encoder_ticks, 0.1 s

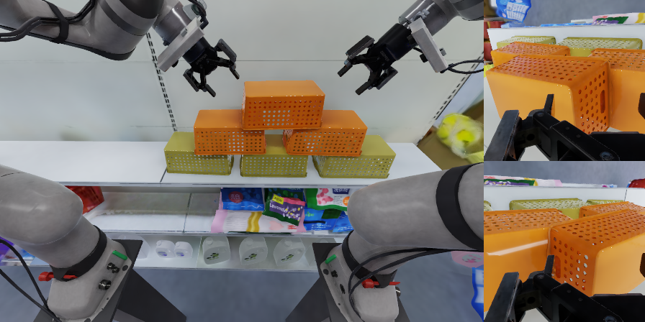R joints 13 -33 -27 -135 23 98 -17, 372 -357 395, 0 61 -79, -4 79 61, 88. L joints -17 -24 -16 -134 -45 126 -10, 366 -3 391, 3 -59 -80, 3 81 -59, 88. Camera -210 -63 643, 72 2 -69, 2 -100 -1
2192,1672,1737,517,2310,3160,1859,88,1854,1774,1867,524,1536,3483,1937,88

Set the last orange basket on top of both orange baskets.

2179,1651,1746,505,2290,3156,1871,88,1852,1759,1875,519,1534,3461,1939,88
